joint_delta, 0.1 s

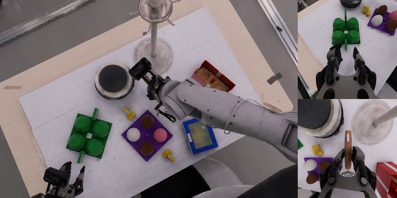R joints -67 -68 42 -85 -60 26 49, 421 -96 55, 47 14 -87, 28 -96 0, 23. L joints 96 -40 -52 -81 66 -15 20, 291 254 58, 60 -60 -53, -71 -71 1, 33. Camera 230 20 1024, 16 -8 -98, -46 -89 0

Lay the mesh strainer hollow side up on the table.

R567449486599515478582477 L500500500500500500500501
